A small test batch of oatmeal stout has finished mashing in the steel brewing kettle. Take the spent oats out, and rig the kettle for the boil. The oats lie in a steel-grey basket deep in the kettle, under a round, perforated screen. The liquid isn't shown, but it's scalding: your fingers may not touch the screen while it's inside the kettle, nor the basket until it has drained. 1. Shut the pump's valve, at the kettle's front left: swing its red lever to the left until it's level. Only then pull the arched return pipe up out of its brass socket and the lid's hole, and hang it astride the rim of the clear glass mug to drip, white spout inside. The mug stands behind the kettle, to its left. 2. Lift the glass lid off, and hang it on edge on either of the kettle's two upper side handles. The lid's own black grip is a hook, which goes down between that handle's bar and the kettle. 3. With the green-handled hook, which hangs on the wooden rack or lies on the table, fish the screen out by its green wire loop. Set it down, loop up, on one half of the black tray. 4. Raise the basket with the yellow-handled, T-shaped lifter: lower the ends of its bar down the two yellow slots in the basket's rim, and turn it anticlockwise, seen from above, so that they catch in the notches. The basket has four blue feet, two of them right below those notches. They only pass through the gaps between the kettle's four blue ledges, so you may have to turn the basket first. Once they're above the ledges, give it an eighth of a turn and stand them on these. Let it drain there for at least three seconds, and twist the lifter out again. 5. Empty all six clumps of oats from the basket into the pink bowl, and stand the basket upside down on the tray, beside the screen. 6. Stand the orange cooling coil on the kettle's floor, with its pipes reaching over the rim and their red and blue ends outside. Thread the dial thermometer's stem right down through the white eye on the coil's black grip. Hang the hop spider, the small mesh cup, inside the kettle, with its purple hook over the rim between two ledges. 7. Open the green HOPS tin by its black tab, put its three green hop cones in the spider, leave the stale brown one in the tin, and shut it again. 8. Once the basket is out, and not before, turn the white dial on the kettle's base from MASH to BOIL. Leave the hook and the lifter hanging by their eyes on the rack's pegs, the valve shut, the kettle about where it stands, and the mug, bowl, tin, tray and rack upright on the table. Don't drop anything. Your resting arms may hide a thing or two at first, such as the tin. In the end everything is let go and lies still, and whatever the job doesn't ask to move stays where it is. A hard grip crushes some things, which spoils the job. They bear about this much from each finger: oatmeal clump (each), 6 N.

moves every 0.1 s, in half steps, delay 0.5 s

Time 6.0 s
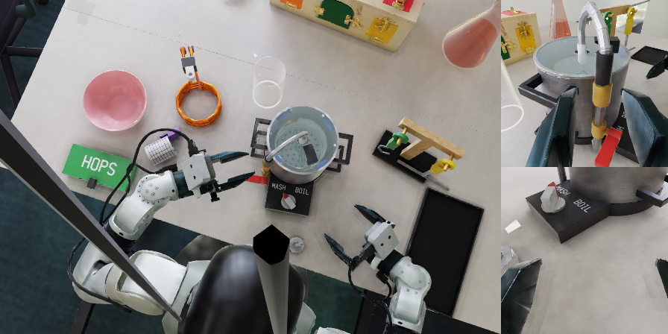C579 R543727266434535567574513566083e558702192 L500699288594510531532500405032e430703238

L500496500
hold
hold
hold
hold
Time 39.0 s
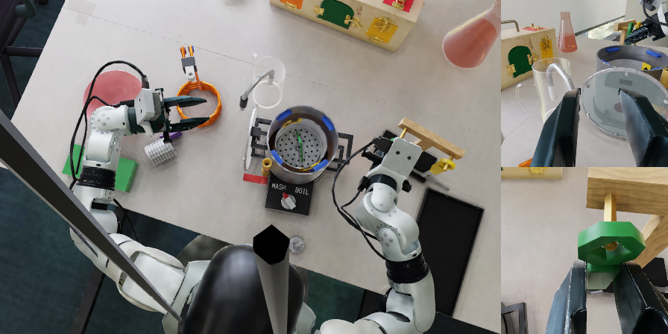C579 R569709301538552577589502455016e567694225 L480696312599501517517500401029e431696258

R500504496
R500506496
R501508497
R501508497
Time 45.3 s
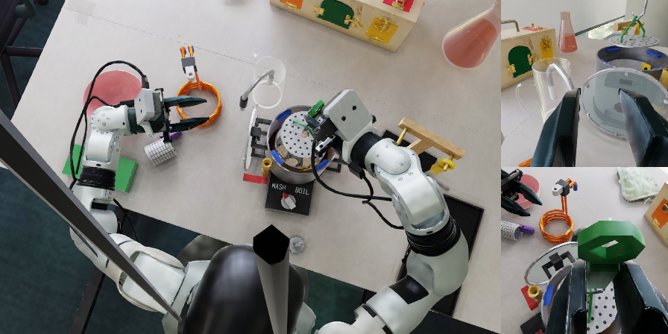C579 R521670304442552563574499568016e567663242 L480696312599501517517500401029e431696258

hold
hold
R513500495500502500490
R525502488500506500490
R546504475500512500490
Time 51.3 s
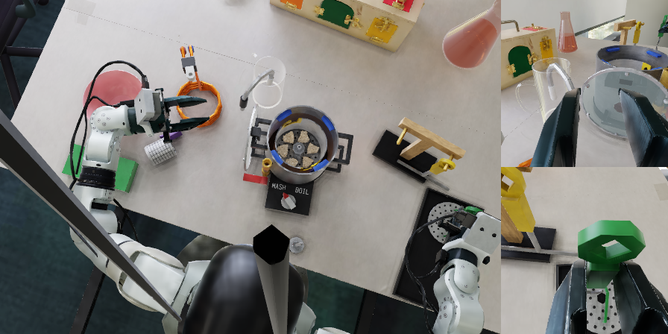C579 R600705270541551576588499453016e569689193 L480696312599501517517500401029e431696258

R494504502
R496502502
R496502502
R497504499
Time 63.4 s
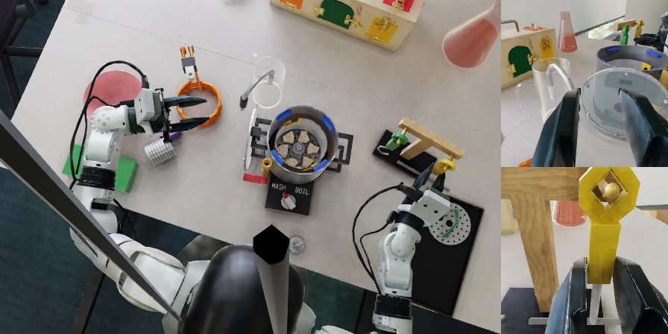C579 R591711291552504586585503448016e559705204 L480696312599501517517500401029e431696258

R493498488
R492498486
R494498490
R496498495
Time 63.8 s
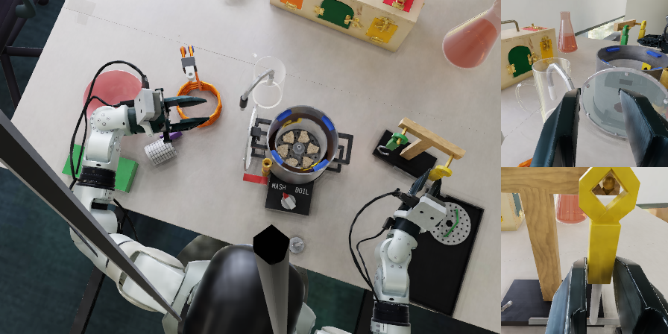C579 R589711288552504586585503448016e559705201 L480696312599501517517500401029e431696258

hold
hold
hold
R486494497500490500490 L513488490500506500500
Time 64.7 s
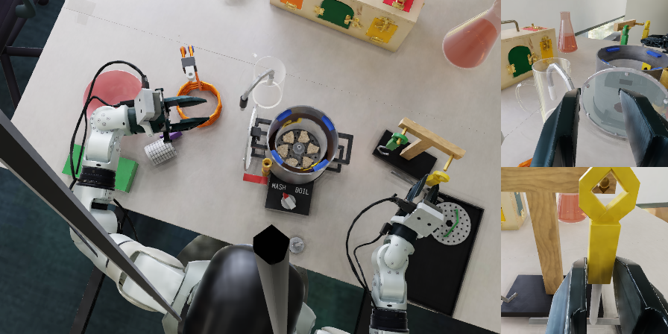C579 R588711286551504586586504448016e558704198 L480696312599501517517500401029e431695259

R396430504502430504490 L578430399498546512500
R395428502502432504490 L567440399496542510500
R399430500502434504490 L547458418495532509500
R400430500503434501490 L533470437497524508500
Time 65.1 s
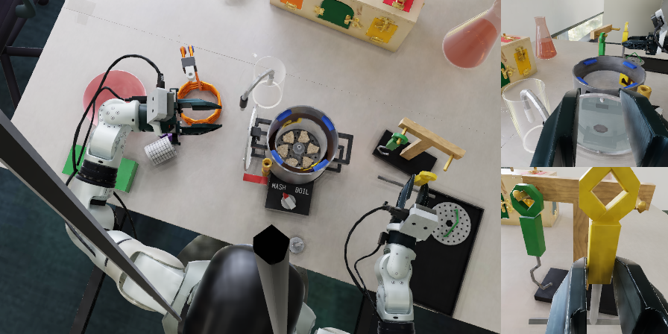C579 R578706285530505595595502470016e562699194 L488687305600504501500502400029e430692261

R400438500503432501490 L517486467497512503500
R400444498503432501490 L507496486
R398460494499432503490
R400476493494434502490
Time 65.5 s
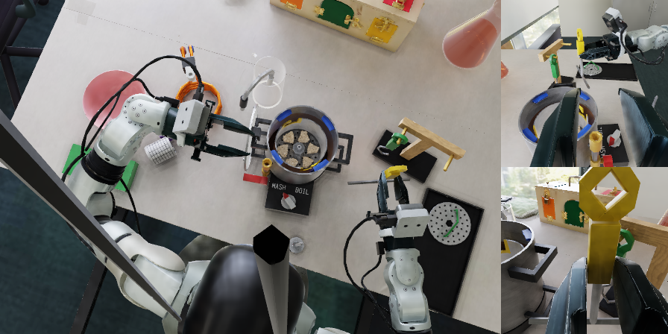C579 R558694286489505599599502511016e567691193 L501674288596511474474502403029e431685267

R399492492492434501490
R399500492490434502490
R406510491487440501490
R413514493488444498490
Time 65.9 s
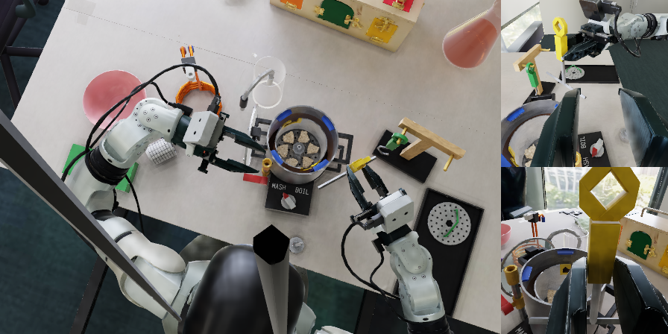C579 R538681286449501586586498551016e572686200 L504672282593513467466501406029e432683269

R438516495490460497490
R459514500490474497490
R484510502493490499490
R495504504
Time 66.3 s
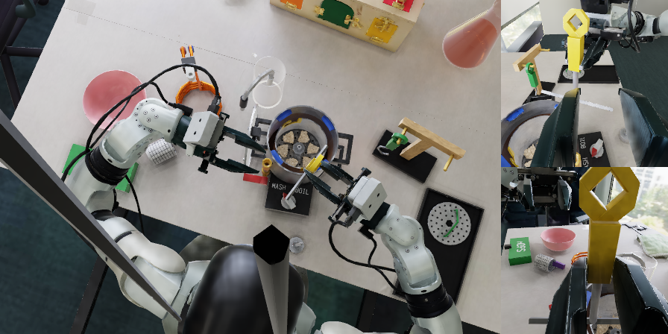C579 R519676283418501557557498582016e574687214 L504672282593513467466501406029e432683269

R502500506
R502498506
R502498506
R502498506
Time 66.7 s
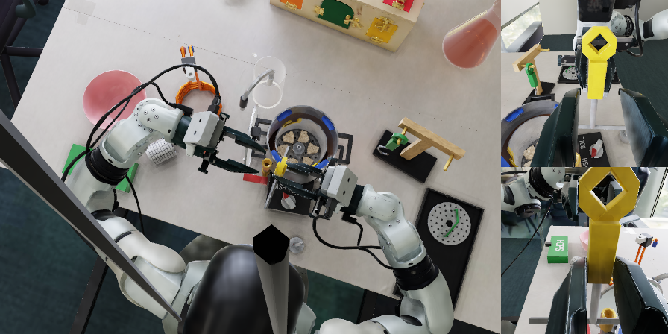C579 R507678281406504535535501594016e572688224 L504672282593512467466501406029e432683269

R502498506
R502498504
hold
hold
hold
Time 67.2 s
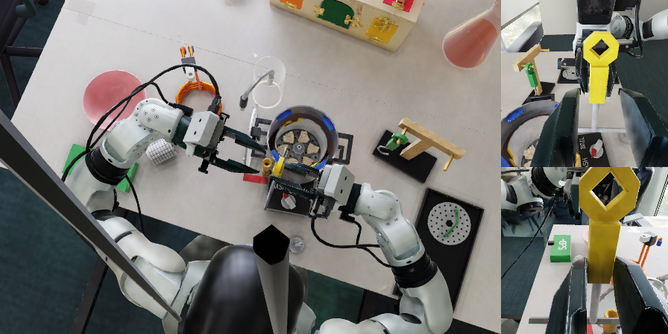C579 R507678281406504535535501594016e571688225 L504672282593512467466501406029e432683269

L514500497
L526500494502502499500
L529502492
L524504490
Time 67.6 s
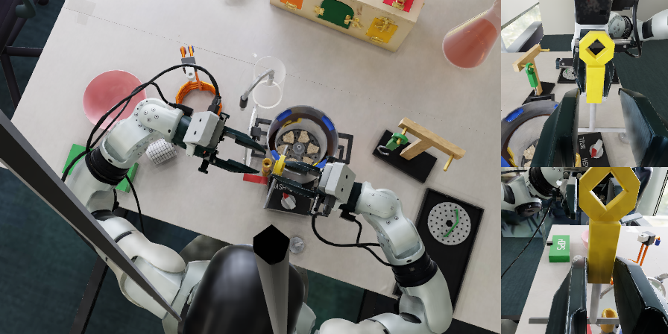C579 R507678282407504535536501593016e571688225 L504672282593512467466501406029e432683270

L519504492
L519502492
L519502492
L518502491
L516502491
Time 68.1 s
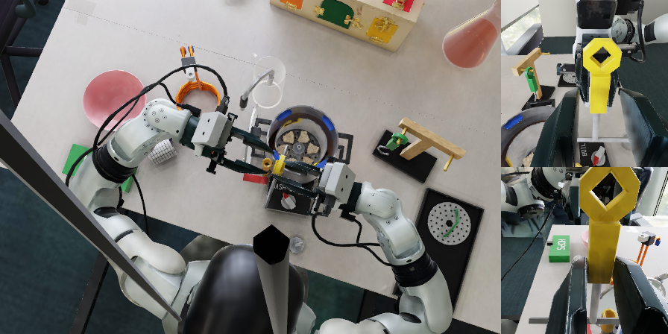C579 R507678282407504535536501593016e571688225 L508672282593511466466500406029e434684271

L510500494
L507500495
L503498497
L502498495504502500470
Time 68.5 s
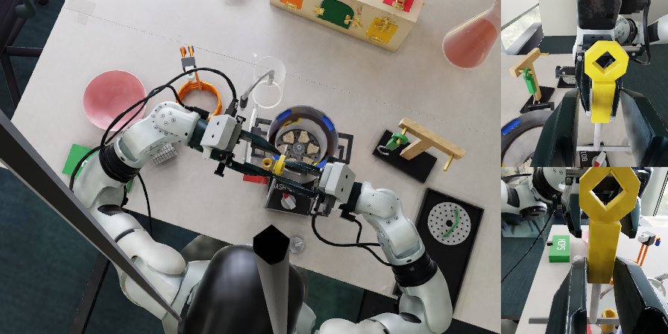C579 R507678282407504535535501593016e571688225 L511672281593512466466501406029e436685272

L500498496504502500470
L501498497504500498484
L502498499504500498485
L502498499502500499485
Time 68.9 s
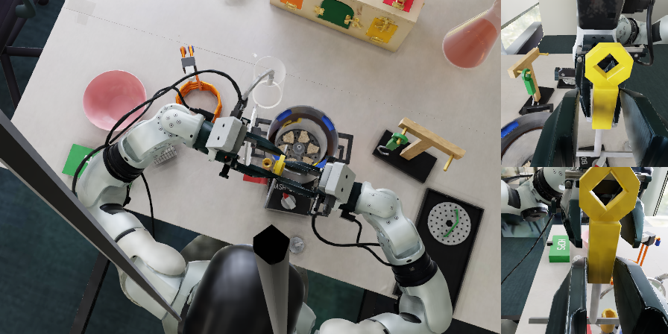C579 R507678282407504535535501593016e571688225 L513673280593512467466500406029e437685273

L500498500502500499485
hold
hold
hold
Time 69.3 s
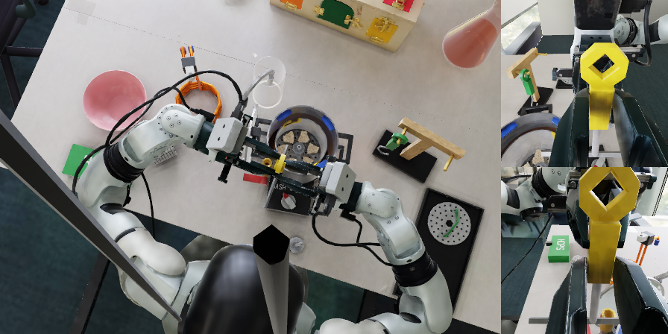C579 R507678282407504536536501593016e571688225 L513673280593512466466501406015e437685273

hold
R499500498500498500514
R499500498500498500514
R499500498500498500512
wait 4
R522500495
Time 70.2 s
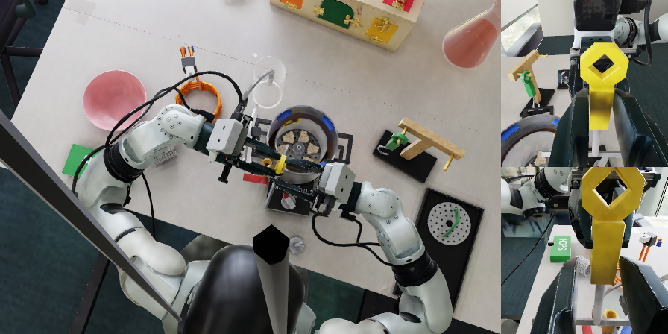C579 R507678281406504535535501594027e571688225 L513672280593512466466503406016e437685273

R540498488
R574498480501504502500
R593494475502506504500
R618500478504512505500
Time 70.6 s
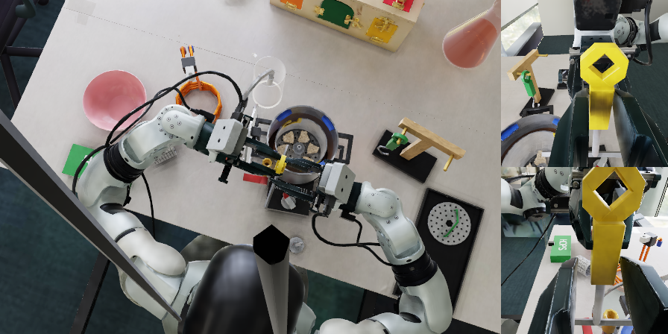C579 R507678281406504534534501594029e571688225 L513672280593513466466502406016e437685273

R631502481507516506500
R635508481507520506500 L510500513500492500490
R629512477507522506500 L518498529499482498490
R601510478506520504500 L536498561499464498490
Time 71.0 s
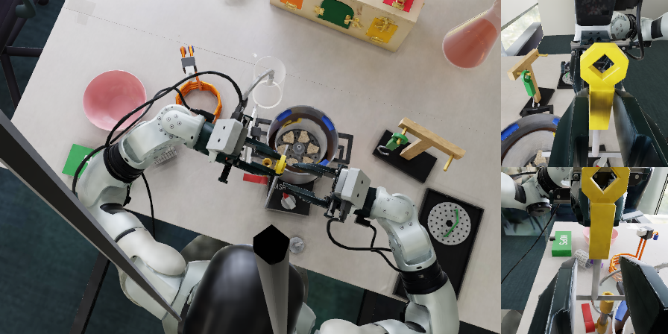C579 R515679279407505535535502594029e573686219 L513672280593513466466502406016e437685273

R574506480505514502500 L547498582497450499490
R541498490503508501500 L552508589497444499490
R520498496 L548522586496444502490
R507498497 L538532560497458503490
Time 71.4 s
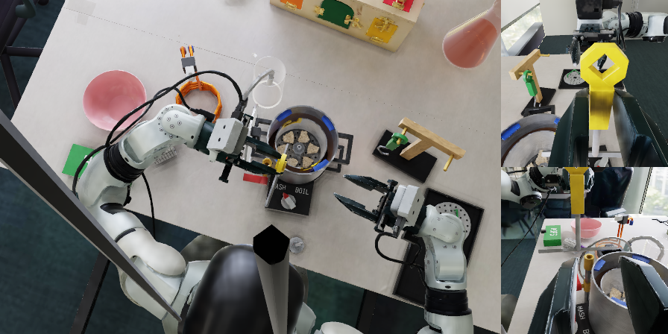C579 R536681275410502544544503590029e574684209 L514672281594512469468502405016e438685274

R506500498 L526536537500470506490
R506500498 L515524515502484506490
R504498498 L508512503502494504490
L504504498
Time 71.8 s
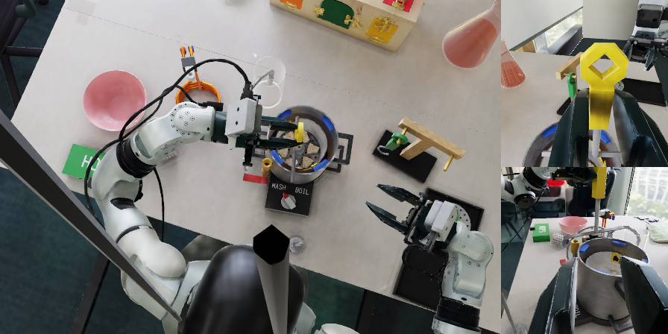C579 R548683273413499550550502587029e574684205 L523672296600509500500500400016e443687276

L503500497
L503498497
L503498497
hold
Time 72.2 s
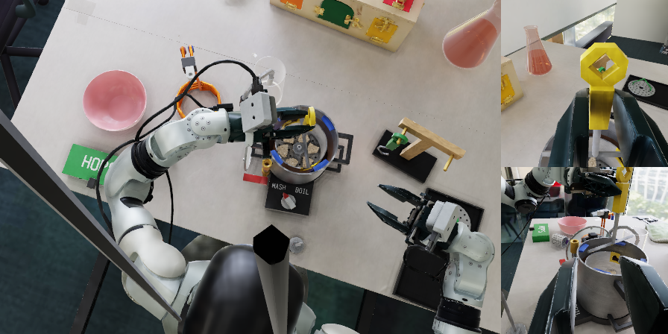C579 R548683273414499550550502586029e574684205 L526676301599512512513499401016e446690277

hold
hold
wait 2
L497520499
L497542499500498500490
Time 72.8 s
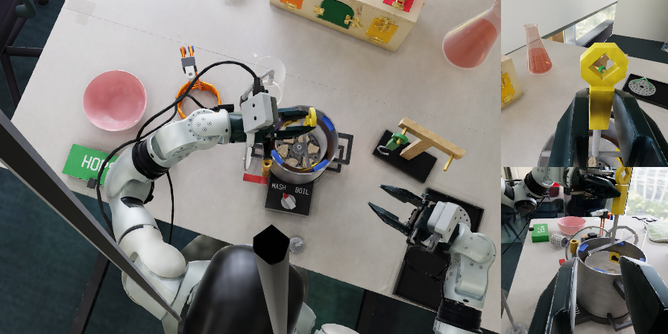C579 R549683272414499551551502586029e574684204 L526677301598512513513499401016e446690277

L497552499
L500548500
L500530500502488499490
L499518503500476500490
L499516498500480500490
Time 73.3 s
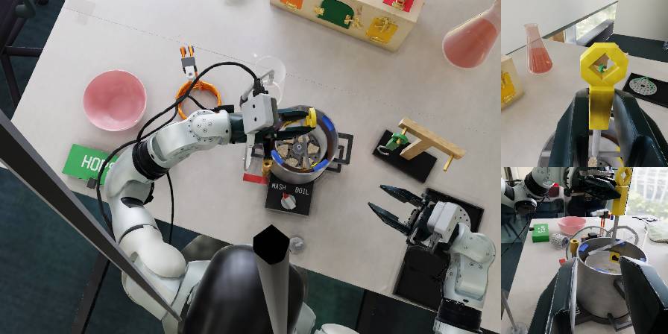C579 R548683272414499551551502586029e574684204 L526678301598513513513499401016e446691276

L499520498500490500490
L500526500
L500530500
L500528500
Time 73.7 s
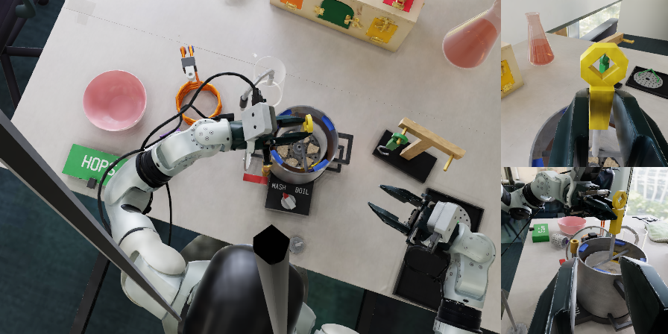C579 R548683272414499551551502586029e574684204 L526686301598513518518499402016e445695273

L498526501
L500516500
L498510501
L498506501497490499490
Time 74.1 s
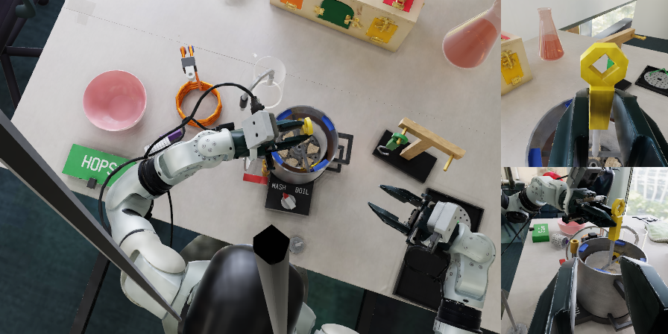C579 R548683272414499551551502586029e574684204 L526689301596512524524500403016e445698270

L498506501497480499490
L499504498497474499490
L498502496500474500490
L498502496498474501490
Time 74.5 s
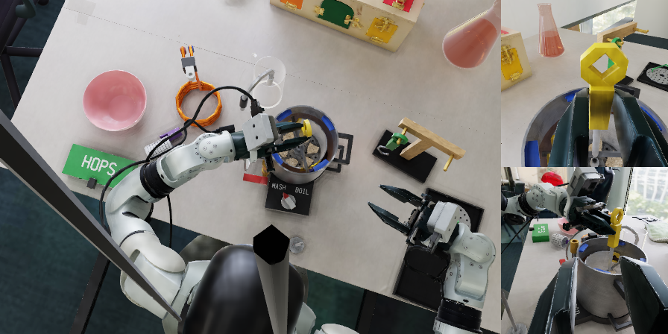C579 R548683272414499551551502586029e574684204 L526692301596512524525500403016e444700269

L498504494498474501490
L500506494498474501490
L498508494498474501490
L498508494498474501490
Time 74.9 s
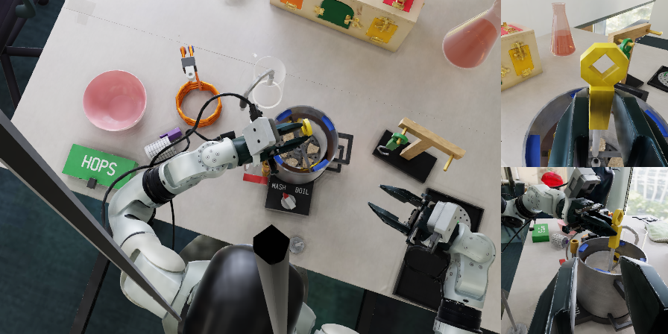C579 R548683272414499551551502586029e574684204 L526693302593512536536499407016e446702267

L498508494499476503490
L498496494499490503490
L498484494499502503490
L500474496499510503490
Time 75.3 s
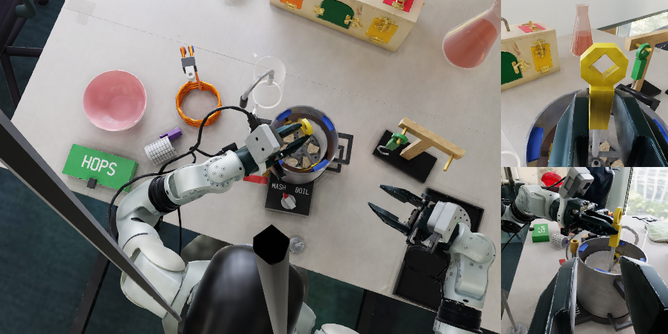C579 R548683272414499551551502586029e574684204 L526692302586511551551499414016e449705266

L500472494498512501490
L500478496499508498490
L500488496
L502494495
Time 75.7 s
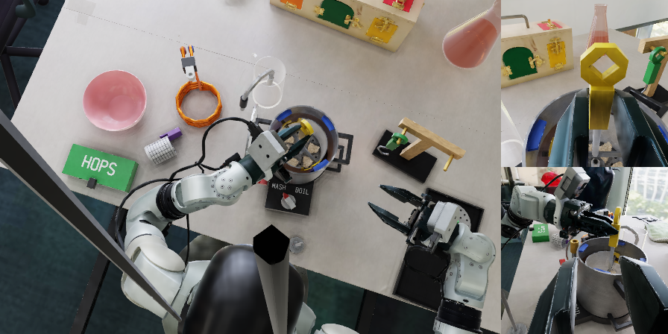C579 R548683272414499551551502586029e574684204 L525691302579511560561499420016e452707265

L502494495
L502494495
L502494495
L503494497
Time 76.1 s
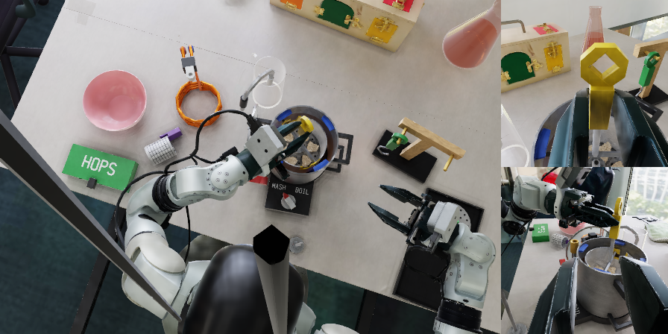C579 R548683272414499551551502586029e574684204 L525688302581513557557500418016e452705268

L501496497
hold
hold
hold
hold
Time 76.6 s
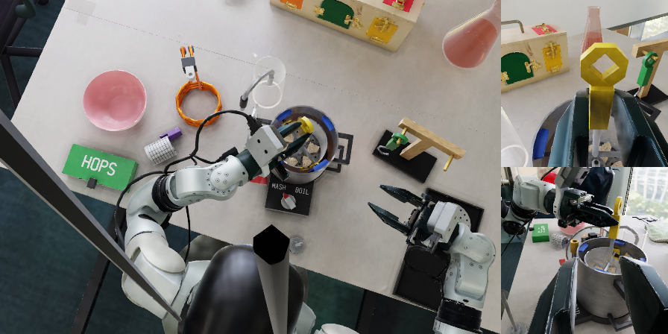C579 R548683272414499551551502586029e574684204 L525688301582513556557500418016e452705268

L502500499500516500490
L502500499500530500490
L501502502498540501490
L502500504498542501490
L502500504500542500490
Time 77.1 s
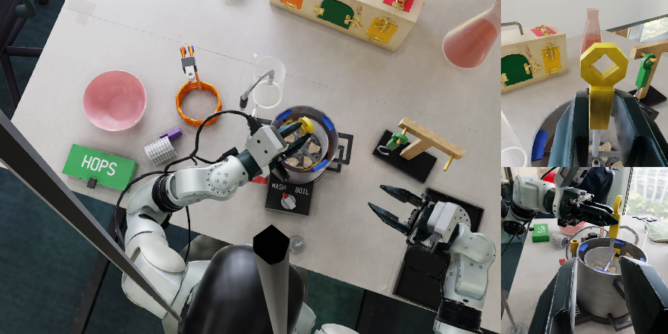C579 R548683272414499551551502586029e574684204 L525687301582512556556499417016e451704268

L502496504500542500490
L500498504500542500490
L500500504500542500490
L498502505500540500490
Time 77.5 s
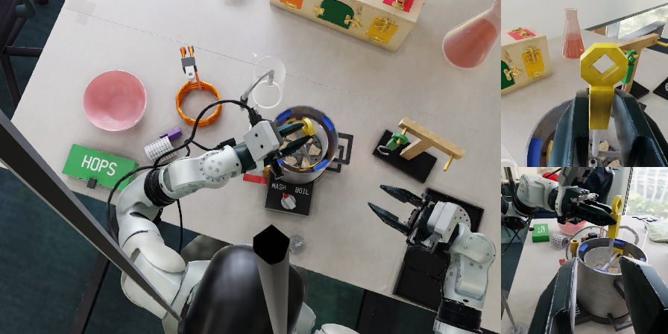C579 R548683272414499551551502586029e574684204 L526687300591513540540499408016e448701269

L498500505498538501490
L497472508499524503490
L495442509499510503490
L494422507
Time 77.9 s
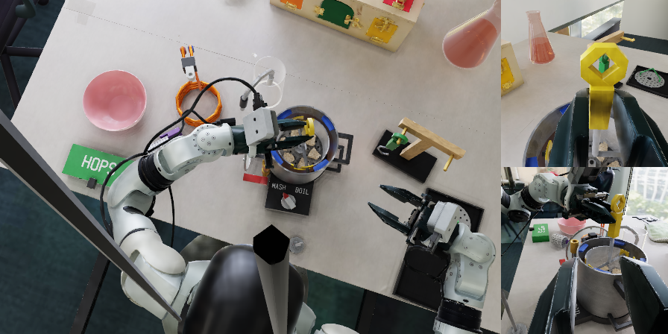C579 R548683272414499551551502586029e574684204 L526687299598512514514499401016e446696272

L496410506
L495414504
L495414504
L493444509496494500490
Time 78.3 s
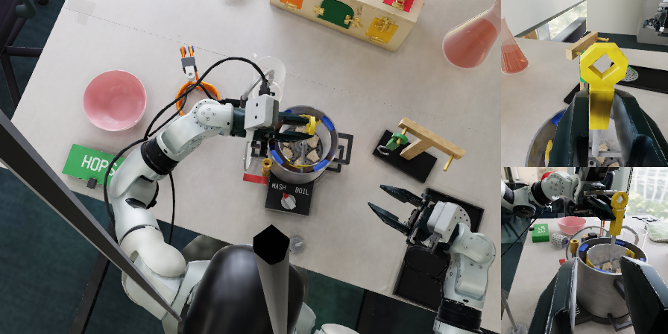C579 R548683272414499551551502586029e574684204 L527684299599513493493500400016e448692277

L493472509495494498490
L493492509496496500490
L495492509
L497494508
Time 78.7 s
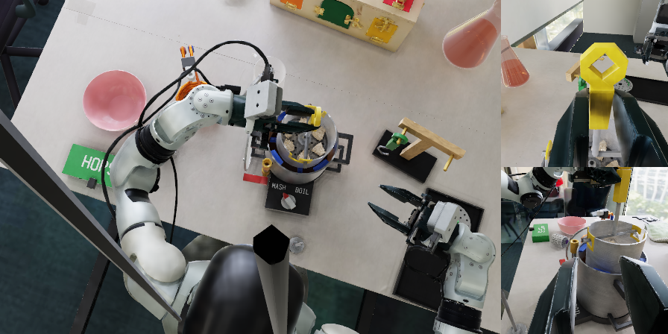C579 R548683272414499551551502586029e574684204 L527670299599513492491501400016e450684281

L497494508
L497494508
L496496506
L497496503
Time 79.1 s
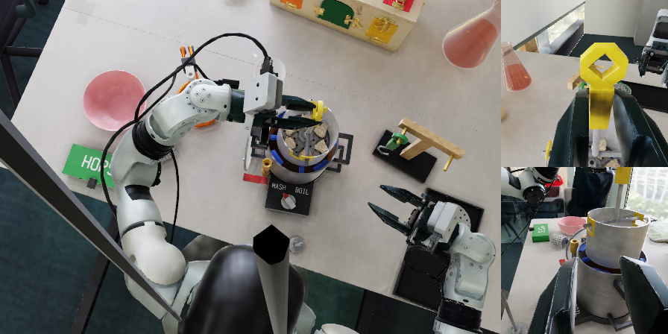C579 R548683272414499551551502586029e574684204 L527665299599513493492500400016e451681282

L499496503
hold
hold
hold
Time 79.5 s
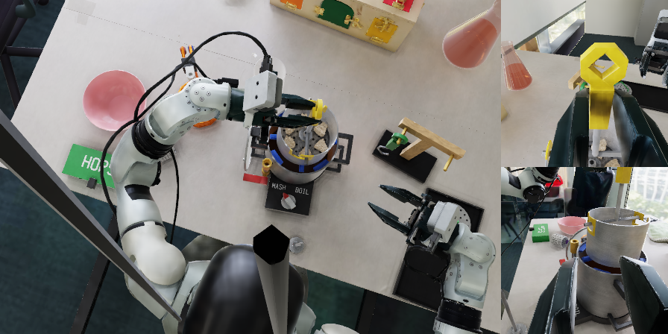C579 R548683272414499551551502586029e574684204 L526665300599513493493499400016e451681282

hold
L500500500500486500490
L501500502499472498490
L500500500499464498490
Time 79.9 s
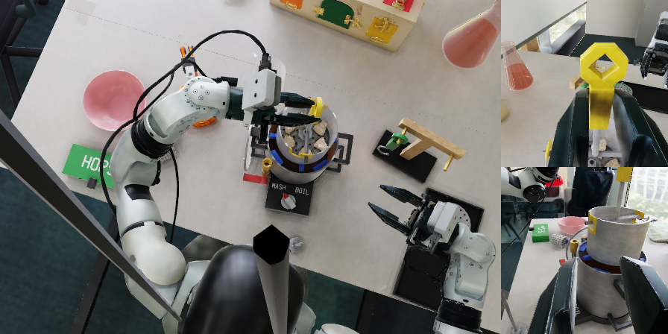C579 R548683272414499551551502586029e574684204 L526664300599513493494499400016e451681282

L499500498500464500490
L499500498500462500490
L499502498500462500490
L498504496498462501490
L499506498499462503490
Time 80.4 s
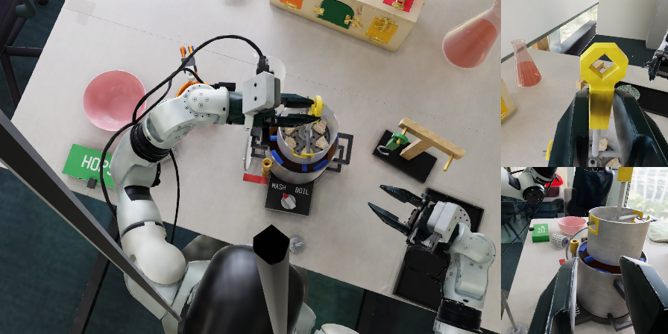C579 R548683272414499551551502586029e574684204 L526664301599513504504499400016e451682282

L498508496499464503490
L501508497499464503490
L500508496498466501490
L502508495498468501490
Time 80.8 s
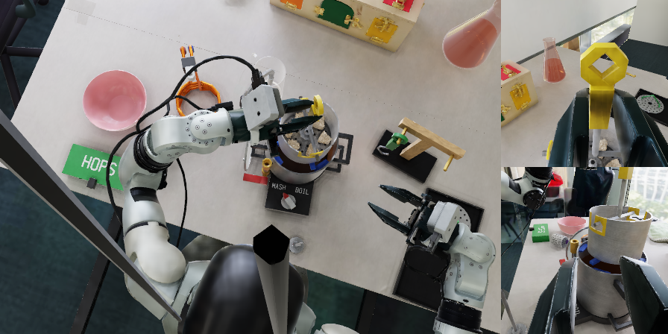C579 R548683272414499551551502586029e574684204 L526664301596512527527499404016e453685282

L502508495499480503490
L505508496499492503490
L504514498
L502520499
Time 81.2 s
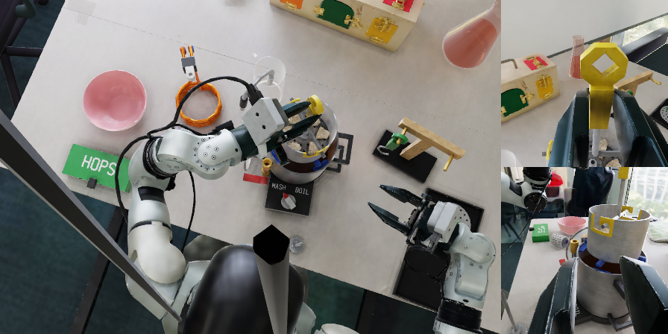C579 R548683272414499551551502586029e574684204 L525663302587512548549499413015e457687282

L503518501
L502518499
L503520501
L502518499
